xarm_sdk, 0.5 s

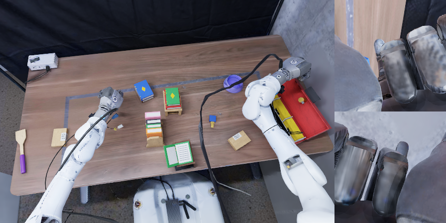R 588 -579 229, -2 -67 -74, -28 72 -64, 54, tips -57 -134 241, -55 -199 241, -25 -147 137, -3 -149 134, 15 -155 126. L 669 249 102, 59 43 -68, 78 -50 36, 81, tips -83 120 228, -86 217 227, -35 153 129, -16 156 127, 5 164 120. Camera 117 77 1038, 43 -8 -90, -18 -98 0
right.set_servo_cartesian([587.6, -578.6, 228.5, -139.4, -11.6, -168.6])
right.set_gripper_position(484)
right.move_thumb(-57.1, -134.1, 240.6)
right.move_index(-55.0, -199.4, 241.2)
right.move_middle(-24.5, -146.6, 136.6)
right.move_ring(-3.3, -148.8, 133.8)
right.move_little(14.9, -154.9, 126.1)
left.set_servo_cartesian([669.0, 248.7, 102.5, 151.8, -39.6, 76.2])
left.set_gripper_position(730)
left.move_thumb(-83.2, 120.4, 227.7)
left.move_index(-86.1, 216.7, 226.6)
left.move_middle(-34.6, 152.9, 128.6)
left.move_ring(-15.7, 155.6, 126.9)
left.move_little(5.1, 163.9, 119.7)

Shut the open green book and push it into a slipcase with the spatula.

right.set_servo_cartesian([601.5, -528.0, 187.4, -151.1, -5.5, -170.8])
right.set_gripper_position(496)
right.move_thumb(-56.9, -134.6, 240.5)
left.set_servo_cartesian([636.2, 305.0, 96.1, 149.5, -31.4, 91.0])
left.set_gripper_position(758)
left.move_thumb(-83.1, 120.5, 227.7)
left.move_index(-86.1, 216.6, 226.7)
